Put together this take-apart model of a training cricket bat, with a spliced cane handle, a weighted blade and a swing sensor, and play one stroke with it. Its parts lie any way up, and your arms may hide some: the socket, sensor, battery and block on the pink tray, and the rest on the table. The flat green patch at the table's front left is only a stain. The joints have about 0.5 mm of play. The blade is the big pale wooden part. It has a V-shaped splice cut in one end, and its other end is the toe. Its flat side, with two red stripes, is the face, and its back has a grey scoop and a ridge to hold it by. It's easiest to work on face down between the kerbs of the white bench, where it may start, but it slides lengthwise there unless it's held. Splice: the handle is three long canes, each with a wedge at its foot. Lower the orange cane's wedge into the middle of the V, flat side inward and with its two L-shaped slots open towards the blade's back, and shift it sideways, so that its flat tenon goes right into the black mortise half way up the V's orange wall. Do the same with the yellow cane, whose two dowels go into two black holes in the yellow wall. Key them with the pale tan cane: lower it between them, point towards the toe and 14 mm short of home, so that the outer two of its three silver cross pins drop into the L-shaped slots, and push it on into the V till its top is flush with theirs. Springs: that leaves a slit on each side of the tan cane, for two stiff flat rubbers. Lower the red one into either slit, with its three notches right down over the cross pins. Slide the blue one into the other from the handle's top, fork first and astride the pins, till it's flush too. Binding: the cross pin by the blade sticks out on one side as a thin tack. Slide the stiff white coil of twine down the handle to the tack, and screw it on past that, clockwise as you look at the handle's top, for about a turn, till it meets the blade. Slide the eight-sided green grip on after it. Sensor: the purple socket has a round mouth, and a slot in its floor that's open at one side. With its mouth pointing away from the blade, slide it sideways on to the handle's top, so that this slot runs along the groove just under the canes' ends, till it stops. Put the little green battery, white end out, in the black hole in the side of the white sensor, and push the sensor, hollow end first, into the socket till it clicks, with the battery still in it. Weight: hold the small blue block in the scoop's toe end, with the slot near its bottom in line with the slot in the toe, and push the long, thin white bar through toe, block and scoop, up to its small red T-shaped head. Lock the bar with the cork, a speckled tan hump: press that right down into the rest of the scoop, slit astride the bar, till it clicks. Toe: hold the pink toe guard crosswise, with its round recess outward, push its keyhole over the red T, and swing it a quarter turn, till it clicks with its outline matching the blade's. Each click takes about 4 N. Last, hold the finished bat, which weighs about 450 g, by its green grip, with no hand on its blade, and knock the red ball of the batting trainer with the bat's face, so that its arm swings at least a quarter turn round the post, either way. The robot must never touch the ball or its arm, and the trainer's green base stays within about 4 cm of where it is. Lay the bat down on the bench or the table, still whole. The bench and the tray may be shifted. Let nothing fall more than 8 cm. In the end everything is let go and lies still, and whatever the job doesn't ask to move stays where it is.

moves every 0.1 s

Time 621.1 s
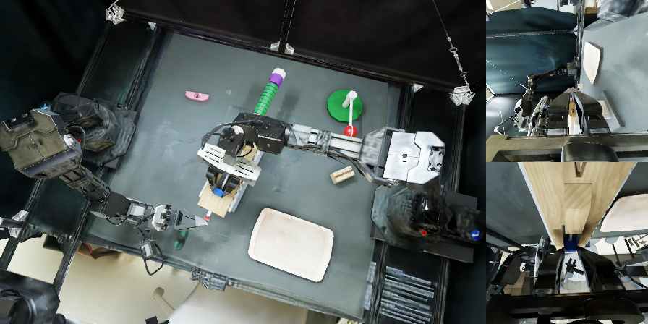C575 R485701282474585454591504458023 L479706263598499480501600500000

L505500512
L505500512
L504500510
L503500509
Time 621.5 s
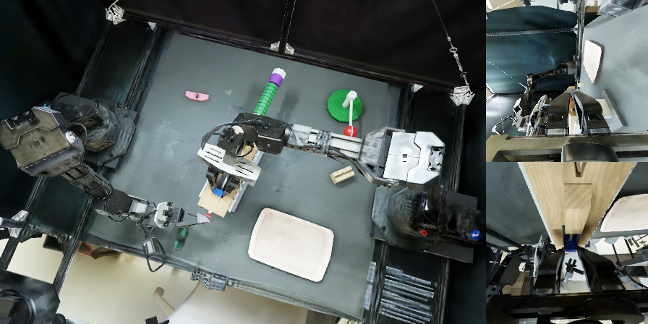C575 R485701282474585454591504458023 L480706265598499480501600500000

L502501507
L501500506
L502500506
L502500506
L502500506
L502500506
L502500506
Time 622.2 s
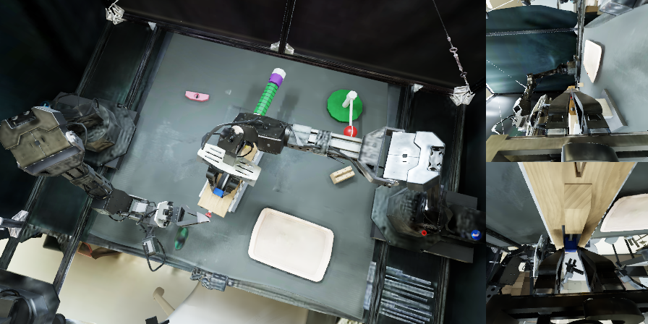C575 R485701282474585454591504458023 L480706265598499480501600500000

L501501505
L500500503
L500500501
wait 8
L501500502
L501500503
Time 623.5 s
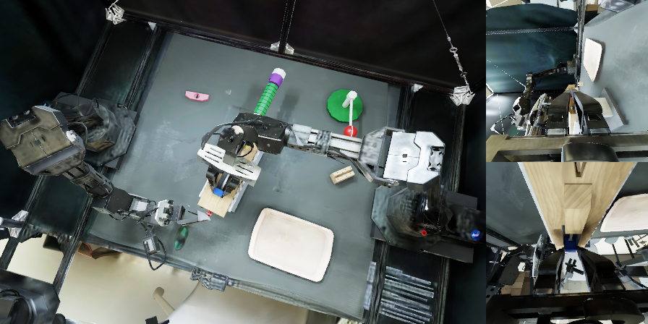C575 R485701282474585454591504458023 L480706266598499481501600500000

L501500504
L502500505
L503500505
L504500506
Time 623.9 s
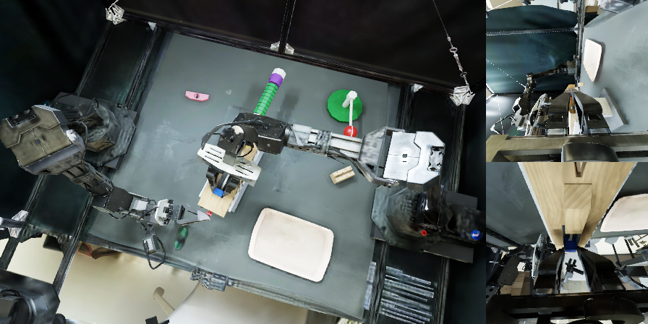C575 R485701282474585454591504458023 L480705266598499480501600500000

L504500506
L503500505
L503500506
L503500506
L503500506
L503501506
L503501506
L503501506
L503501506
L503501506
L503500505
L503500505
L503500504
L502500503
L502500503
L503500504
L503500504
L502500503
L502500503
L503500504
L503500504
L502500503
L502500503
L503500504
L503500504
L500500499
L498500494
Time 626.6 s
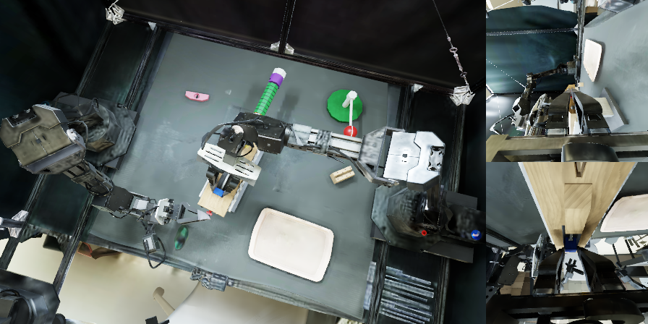C575 R485701282474585454590504457023 L480705267598499480501600499000

L492496492
L487492489
R500500499500500500514 L479485488
R500500499500500500508 L473479486
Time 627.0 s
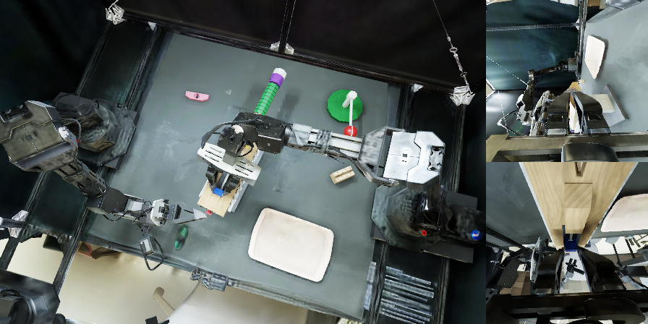C575 R484701282474585454590505457028 L477702267599499485501600499000

R500501500500500500513 L477485487500503501500
R501502504501500499506 L485494487500504501500
R502498507 L492500490501504501500
R502494508 L493501490501504500500
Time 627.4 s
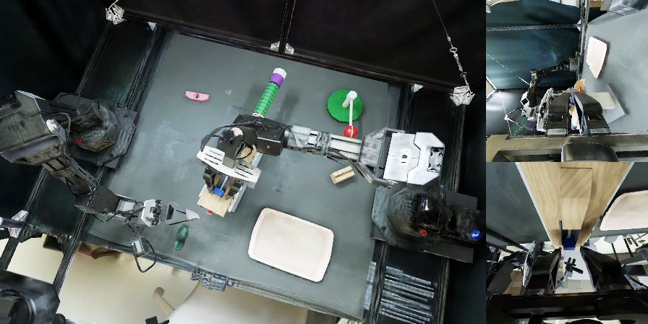C575 R485701280475585453591504458036 L474699267599499485500600499000

R502487510 L493500489501504500500
R501480511 L494501489501504500500
R502468513 L494501489501504500500
R503458515 L494501489501504500500
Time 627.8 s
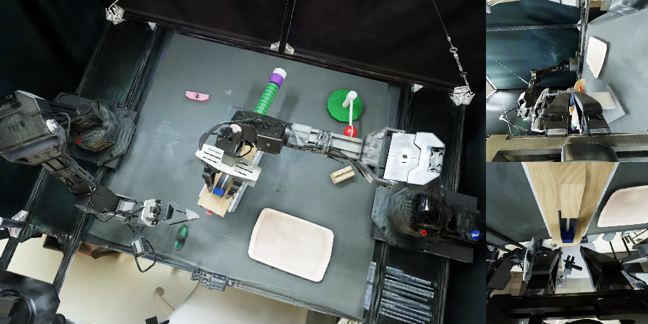C575 R485695280477585452591502459036 L474699267599499485501600499000

R503465514502501502500 L494501489501503500500
R514472518505505499500 L494501489501503500500
R525476519509507495500 L494501490501503500500
R536483521511509492500 L494501491501503500500
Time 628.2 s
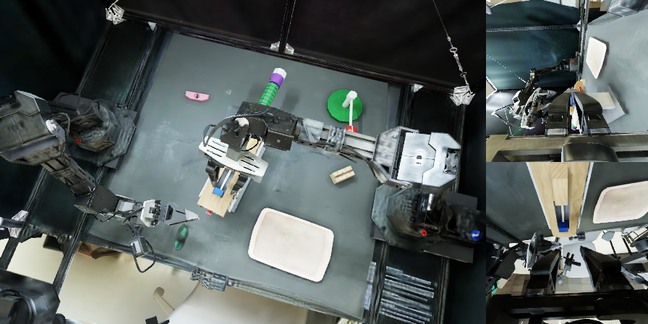C575 R490686282478588457590501456036 L474699266599499484500600499000

R542494520513510489500 L495501491501503500500
R536501517511509491500 L495500491500503500500
R537504515511509490506 L495500491500503500500
R540507514512509489506 L495500491500503500500
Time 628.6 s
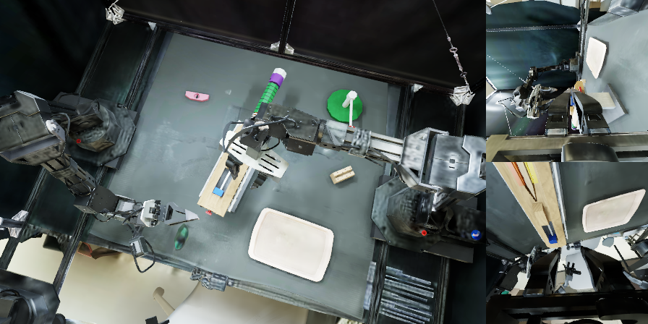C575 R503686286486594470584496446040 L474699266599499484500600499000

R535507512510507491500 L495500491500503500500
R536508512511507490500 L495500491500503500500
R539511514512509489500 L496500492
R536510513511508490500 L498501495
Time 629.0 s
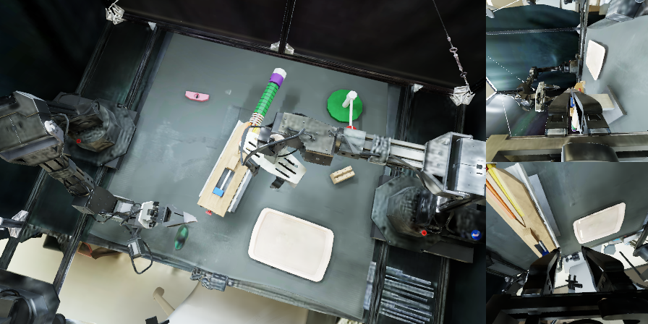C575 R516689288496598483577492437042 L473699265598499482500600499000

R537511513511508490505 L499501497
R540514514512508489505 L500501498
R536513513511507490500 L500501498
R537515513511507489500 L500501498
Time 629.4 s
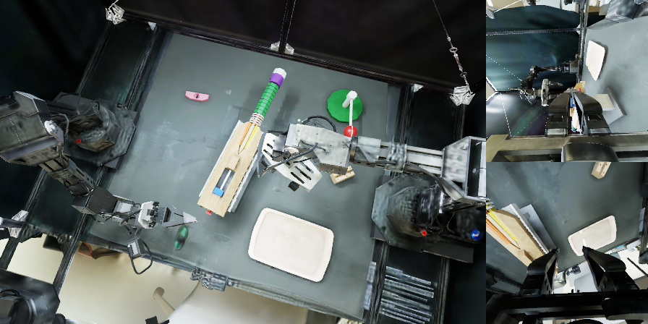C575 R526692290505600493571492431046 L473699264598499482501600499000

R539517513511508488500 L500501498
R537516513510508489500 L500501498
R538517513511508489500 L500501498
R540519513511508488500
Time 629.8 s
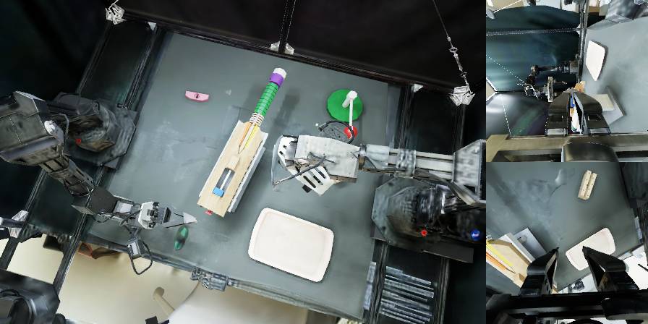C575 R538698292516599502563491423046 L473699264598499482500600499000

R537519513511507489500
R538520513511507489500
R539521513511507488500
R538521512511507488500
